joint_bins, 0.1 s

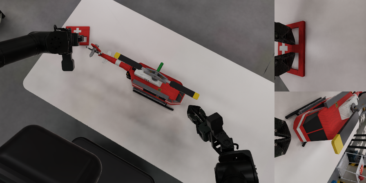R joints -36 -47 77 -61 -47 -17 27, 480 -206 69, 45 68 -57, 84 -55 0, 0. L joints -48 44 -80 -57 -68 -11 -36, 531 418 14, 42 24 -87, -49 87 0, 18. Camera 168 -121 1179, 23 13 -97, 49 -87 0

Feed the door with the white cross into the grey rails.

128 128 128 128 128 128 128 2 128 129 128 127 128 128 128 0
